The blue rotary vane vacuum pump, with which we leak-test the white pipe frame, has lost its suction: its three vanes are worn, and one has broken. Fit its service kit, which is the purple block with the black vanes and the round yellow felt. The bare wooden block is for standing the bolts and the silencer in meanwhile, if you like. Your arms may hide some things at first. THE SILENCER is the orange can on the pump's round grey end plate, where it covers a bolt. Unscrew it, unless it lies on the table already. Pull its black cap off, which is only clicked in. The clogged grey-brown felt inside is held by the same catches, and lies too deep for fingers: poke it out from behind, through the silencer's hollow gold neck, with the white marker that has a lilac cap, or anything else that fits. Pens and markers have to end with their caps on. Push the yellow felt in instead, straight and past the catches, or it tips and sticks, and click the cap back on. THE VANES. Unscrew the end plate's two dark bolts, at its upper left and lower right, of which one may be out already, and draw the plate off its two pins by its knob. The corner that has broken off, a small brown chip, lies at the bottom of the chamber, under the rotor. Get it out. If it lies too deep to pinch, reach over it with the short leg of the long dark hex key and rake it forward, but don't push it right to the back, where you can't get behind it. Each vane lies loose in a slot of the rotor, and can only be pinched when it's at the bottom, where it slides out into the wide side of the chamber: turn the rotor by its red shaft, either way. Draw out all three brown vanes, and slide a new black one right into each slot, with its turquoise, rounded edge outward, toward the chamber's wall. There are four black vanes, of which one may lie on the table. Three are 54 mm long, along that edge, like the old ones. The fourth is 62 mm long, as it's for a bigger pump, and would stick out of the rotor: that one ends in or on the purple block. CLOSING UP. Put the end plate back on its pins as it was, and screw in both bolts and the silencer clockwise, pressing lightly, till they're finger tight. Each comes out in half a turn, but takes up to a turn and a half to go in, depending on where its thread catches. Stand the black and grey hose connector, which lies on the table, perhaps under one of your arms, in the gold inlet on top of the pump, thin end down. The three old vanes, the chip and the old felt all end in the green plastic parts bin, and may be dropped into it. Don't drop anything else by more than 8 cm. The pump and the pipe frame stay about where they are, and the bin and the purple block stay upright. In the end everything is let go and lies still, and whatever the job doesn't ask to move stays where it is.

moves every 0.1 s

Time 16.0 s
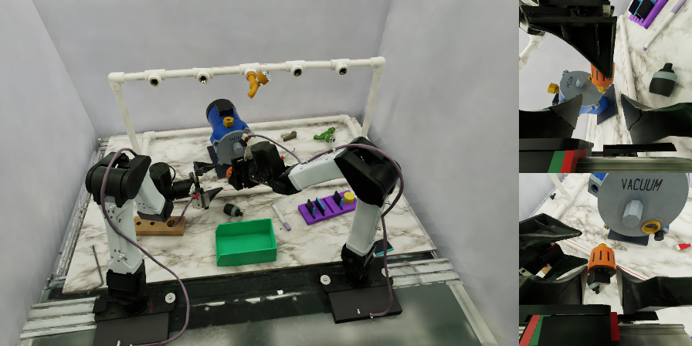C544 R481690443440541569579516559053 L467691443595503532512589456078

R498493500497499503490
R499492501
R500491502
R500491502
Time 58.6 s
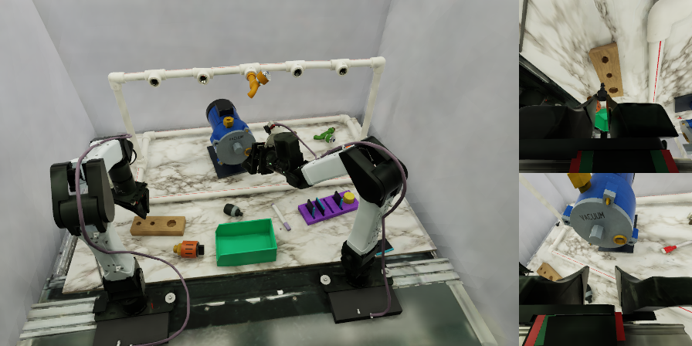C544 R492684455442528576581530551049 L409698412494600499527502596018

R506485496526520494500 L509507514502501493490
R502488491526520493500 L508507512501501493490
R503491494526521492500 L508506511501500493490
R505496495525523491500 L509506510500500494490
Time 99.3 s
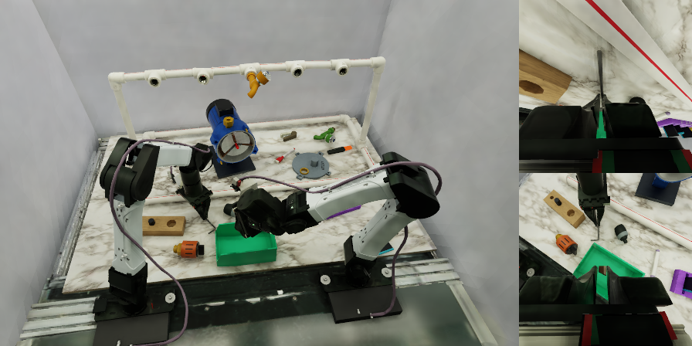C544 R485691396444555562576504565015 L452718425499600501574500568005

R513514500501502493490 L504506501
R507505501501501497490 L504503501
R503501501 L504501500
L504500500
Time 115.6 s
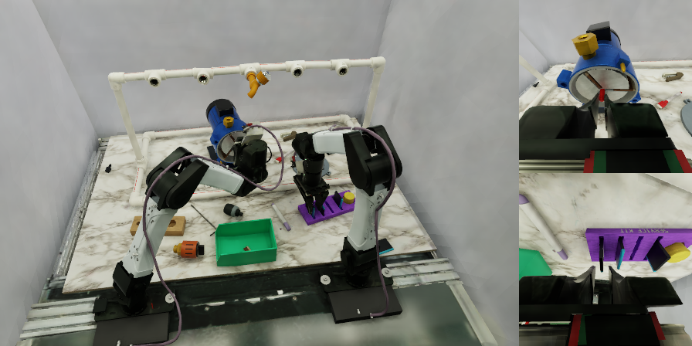C544 R544709425500600499594500535023 L480681472465500594593517534010

L499500499523503439491
L499501499523503437491
L499500499517503453491
L500500499511503469491
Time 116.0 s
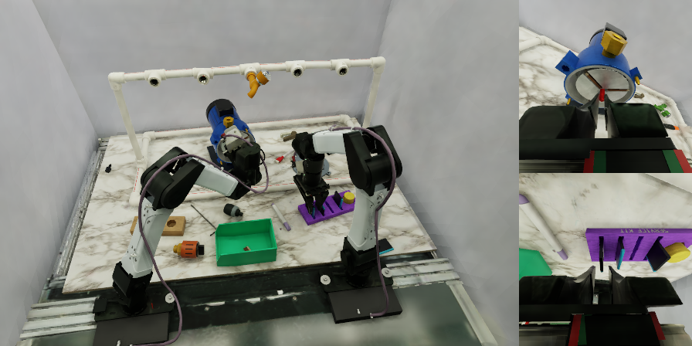C544 R544709425500600499594500535023 L480681472465500594587462532010

L500501499506503483515
L500500499503503489515
L500500499502503493514
L497501498501502496500
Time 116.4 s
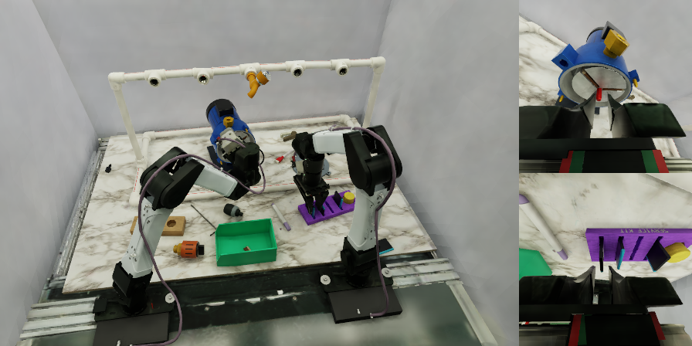C544 R544709425500600499594500535023 L481681473468501595581448528023

L494501497
L494498497
L496493498
L498489499
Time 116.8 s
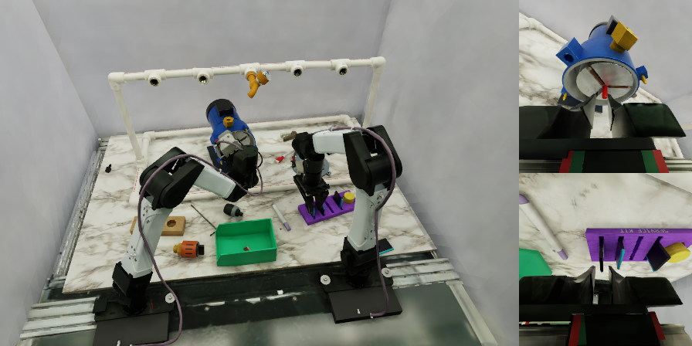C544 R544709425500600499594500535023 L480684472468502595581449528023

L499489499
L499493499
L499497499
hold
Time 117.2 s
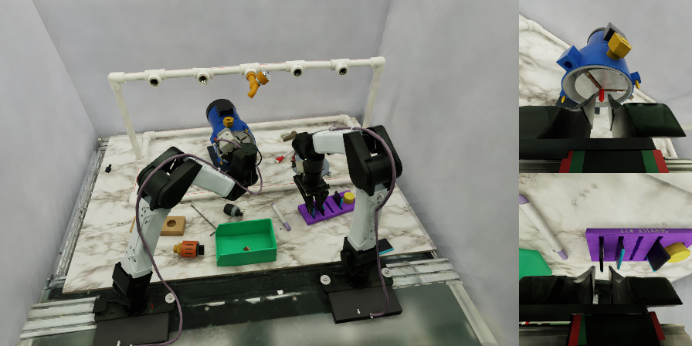C544 R544709425500600499594500535023 L480681472468501595580447527023

L499502500
L504503486
L509504472499499502500
L510510470496499509500
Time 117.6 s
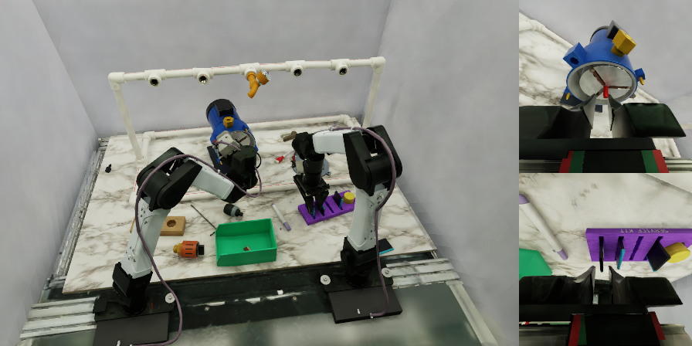C544 R544709425500600499594500535023 L480682469468501595581448528023

L512512474495499515500
L508517483493499520500
L502523488492498524500
R500500500500500499478 L501531490490498526500
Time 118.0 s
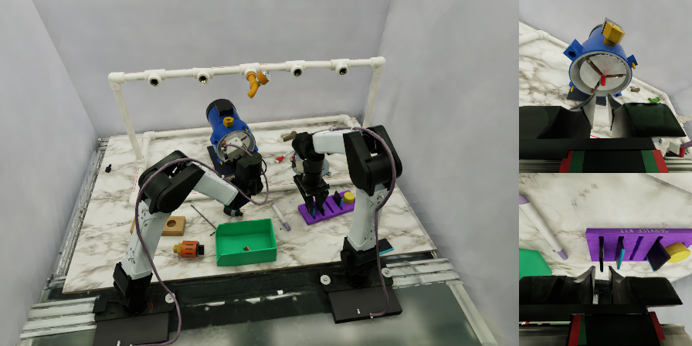C544 R544709425500600499594500535018 L483682464468500595588461529023

R500500500500500499478 L503539489489498528500
R500500501500500500487 L505544489488499529494
L505543489488499529494
R501500501500500500495 L500534501490499524495
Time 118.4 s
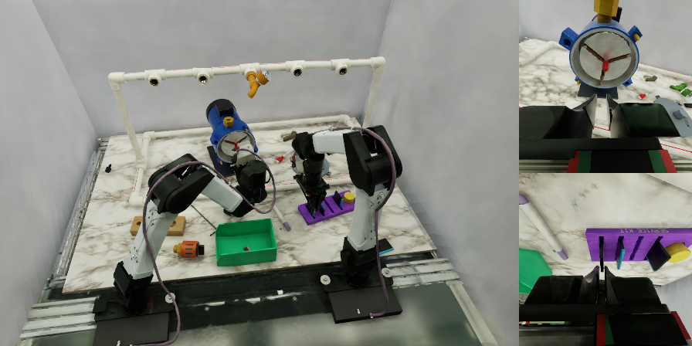C544 R544709425500600499594500535006 L483691461468500595594486531019

R500500500500499500495 L496526511493499517500
L494519519495499512500
L498512517498500507500
L499509519499500504500
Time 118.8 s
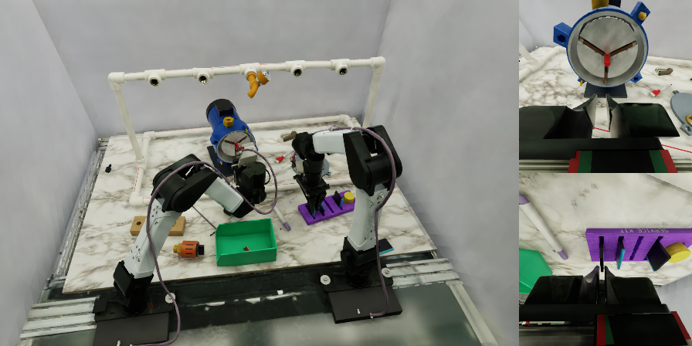C544 R544709425500600499594500535006 L480694464466500594594498534018

L502509517
L505510517
L504511516
L503512515498502502500
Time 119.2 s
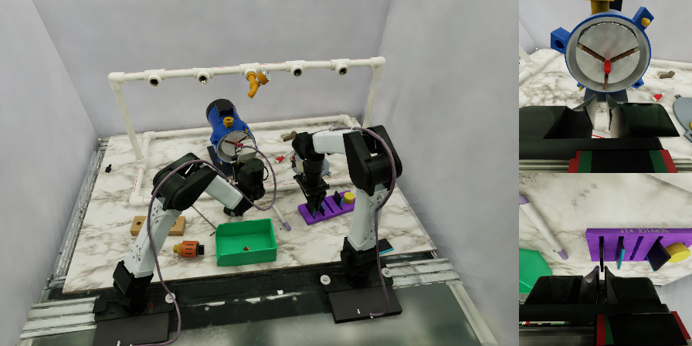C544 R543709425500600499594500535006 L480693467466500594594498534018

L504512515498502502500
L504513515498502502500
L505514513498502502500
L505516510497502503500
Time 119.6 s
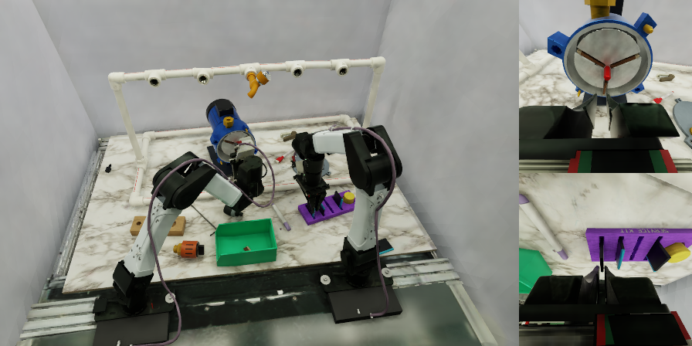C544 R543709425500600499594500535006 L479692470466499594594497534018

L506516507497502503500
L506514506497502503500
L506514506497502503500
L506514506497502503500
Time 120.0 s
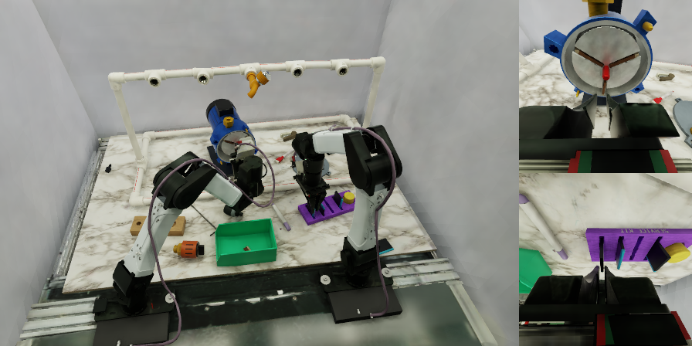C544 R544709425500600499594500535006 L479693470466499594594497534018

L505514505497501503500
L502510503498501502500
L500504501
hold
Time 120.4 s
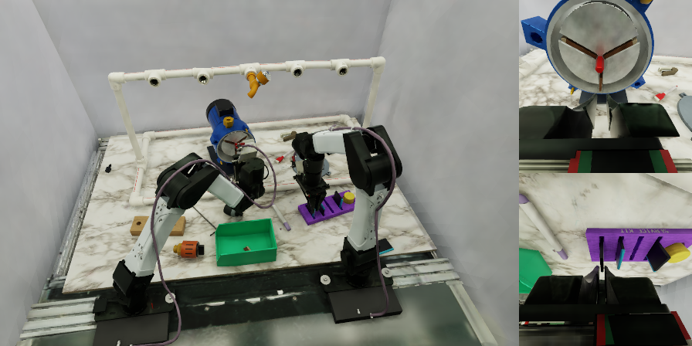C544 R544709425500600499594500535006 L480697471468501595595501532018

L499498500
L500498500
L500497499
L500498499
L500498499
L500498499
L500498499
L500498499
L500498499
L500498499
L500498499
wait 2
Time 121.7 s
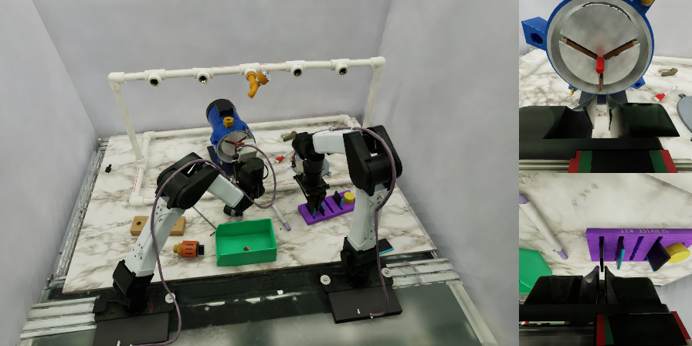C544 R544709425500600499594500535006 L480697471468501595595500532018

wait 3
R500487500
R500473500
R500459502
R499449503
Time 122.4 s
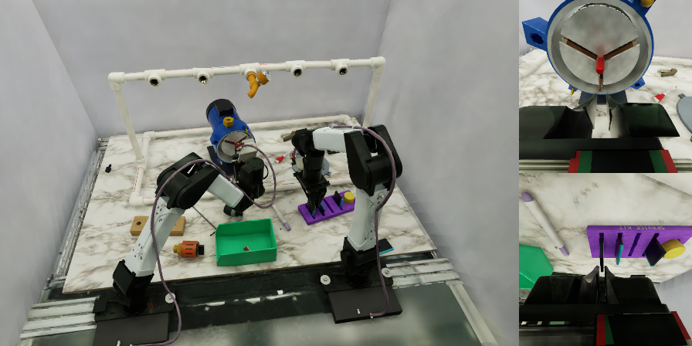C544 R543705425501600498594500535006 L480697471468501595595500532018

R499449501
R500461496
R502468494 L499499501499500501500
R502472494 L498499502
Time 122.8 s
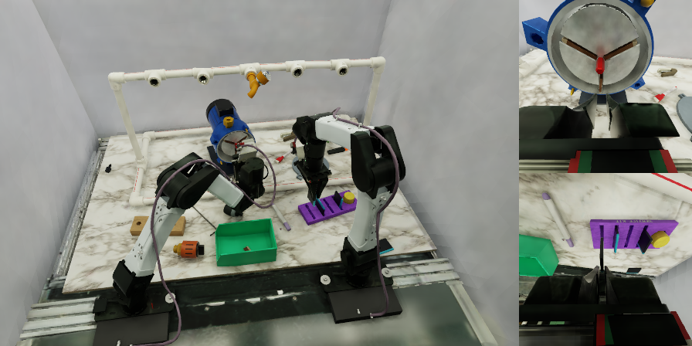C544 R543696426500600500593500535006 L480697471468501595595500532018

R501471496 L498499503499500502500
R500472498 L498499503
R500476498 L497499504498500503500
R501478497 L497499504
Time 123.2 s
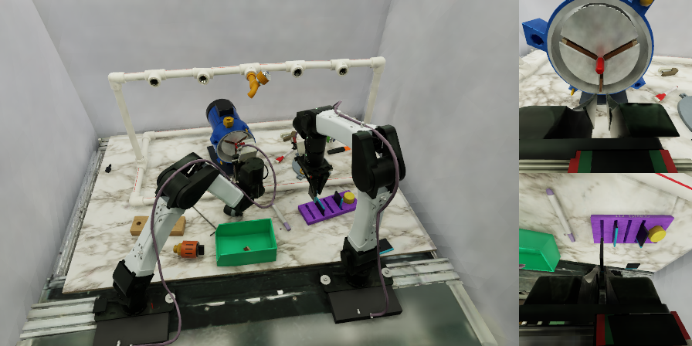C544 R543690426501600498593500535006 L480697471468501595595501532018

R500479498 L497499505
R500479499 L498499505
R499478499 L499498505
R500480499 L500498505
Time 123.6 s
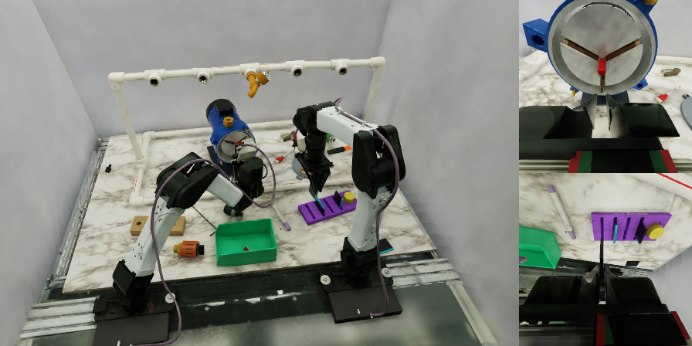C544 R543687426501600498593500535006 L479697472467501595594502533018

R500484499 L500498504
R500486499 L501498504
R499488500 L501498504
R499488500 L501497504
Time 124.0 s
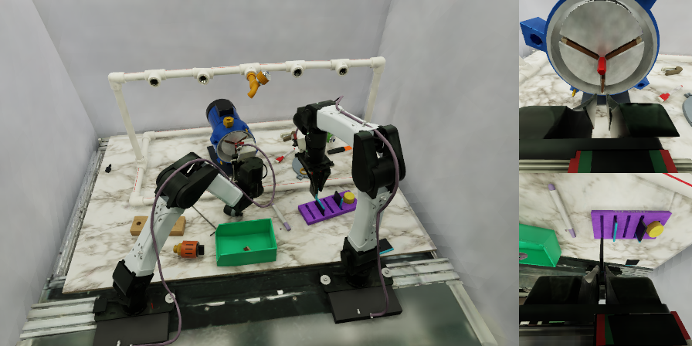C544 R544686425501600497593500535006 L479697472467501595594503533018

R499488501503501501495 L502496504
R499489501 L502495503
R499493500 L502496502
R500497499 L501497500
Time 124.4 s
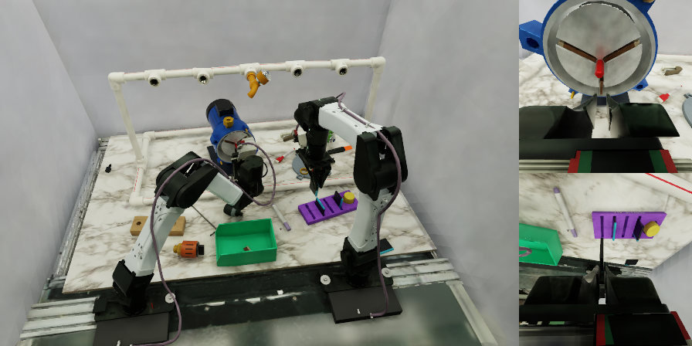C544 R543683426500600500593500535006 L479697473468502595595504532018

L500498500
L500498500
L500498500
R499502501
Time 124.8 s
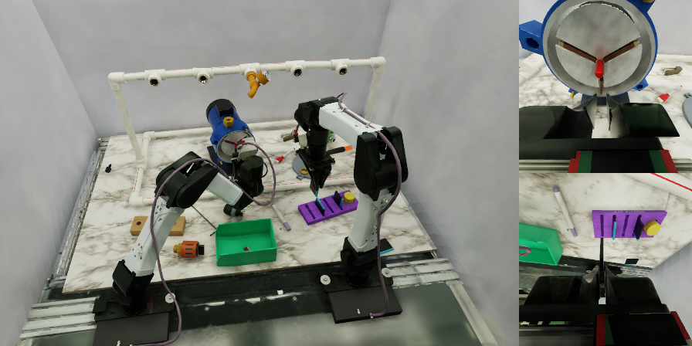C544 R544683425501600500594500535006 L479697473468502595595504532018

L500498500
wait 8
L499500503
L498500505
L498500507
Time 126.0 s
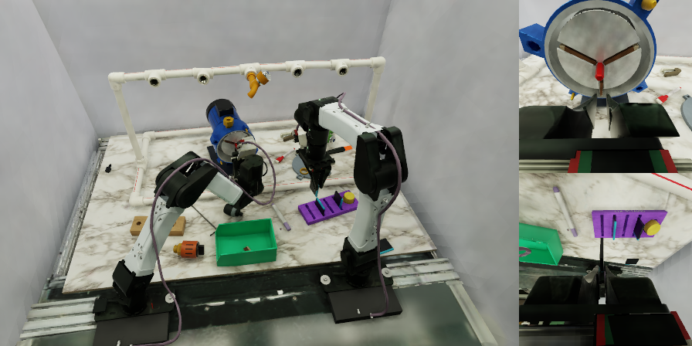C544 R543683425501600500594500535006 L479696474468501595595503532018

L497503508
L497506508
L498508506
L499510504498501502500
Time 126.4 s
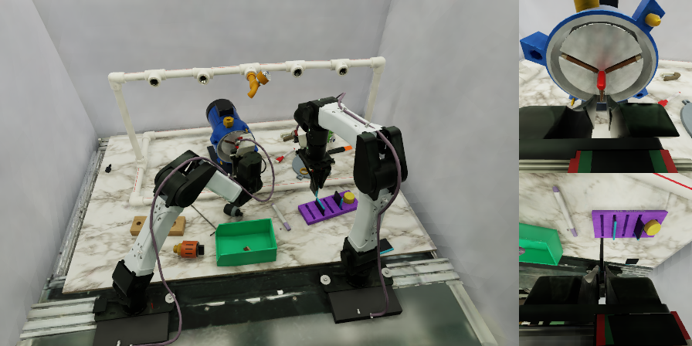C544 R543683425501600499594500535006 L478694475467500595595501533018

L500510503498501502500
L500510503498500502500
L499510503
L499510502
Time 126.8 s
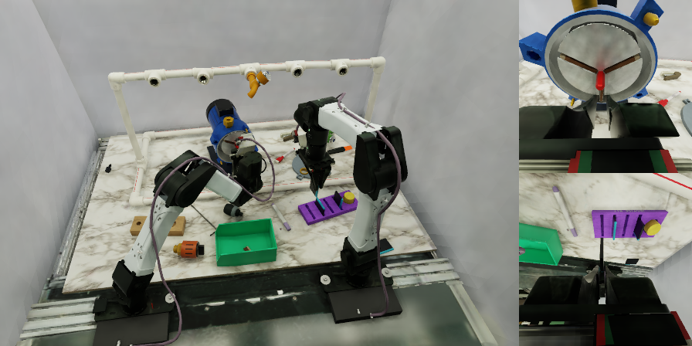C544 R543683425501600499594500535006 L479694476468501595595502532018

L499510502
L499510502
L499510502
L499509501
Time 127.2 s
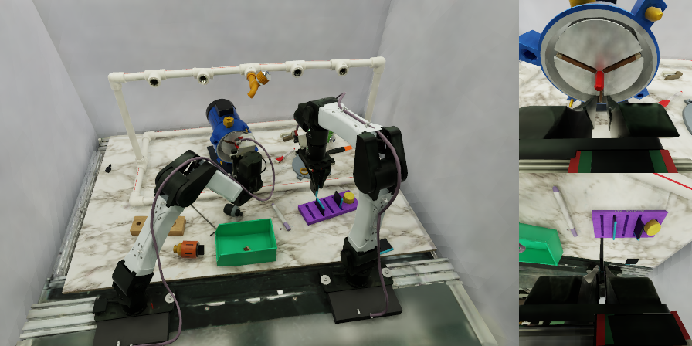C544 R543683425501600499594500535006 L478695476467501595595503533018

L500507499
L501504498
L502502497
L502502497
L502502497
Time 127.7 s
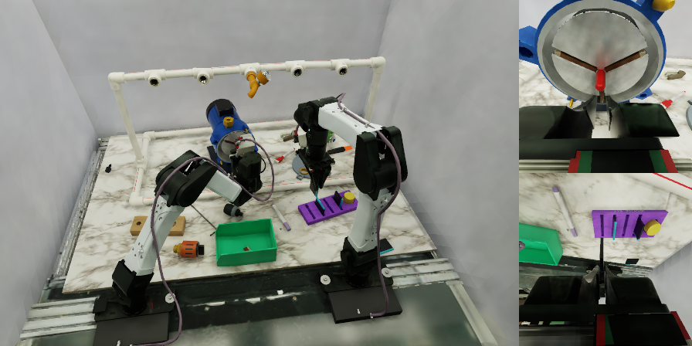C544 R543683425501600499594500535006 L478696477467501594594503533018

L501502498
L500502499
L499502499
L499503499
L499503499
L499503499
L499502499
L499502499
L499501499
L499501499
L499502499
L499501499500500501482
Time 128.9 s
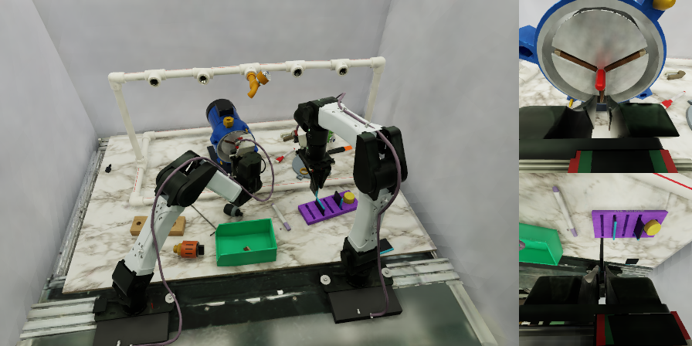C544 R543683425501600499594500535006 L478696477467501594594503533014

L499502499500500501482
L499501499500500501490
L499501499499500500495
L499501499499500500495
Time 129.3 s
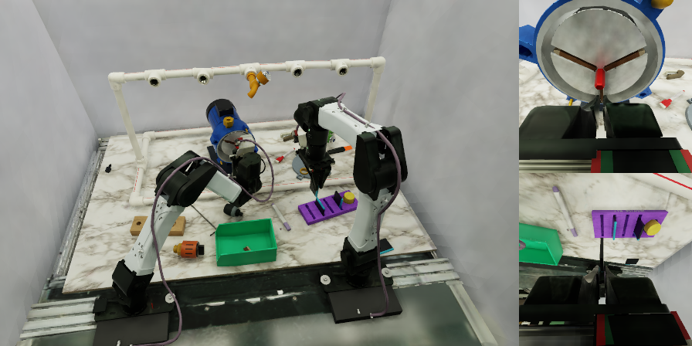C544 R543683425501600499594500535006 L478697477468501595595503532006

L499501500499500500495
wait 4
L504501488
L508501476
L511502466
L514502459
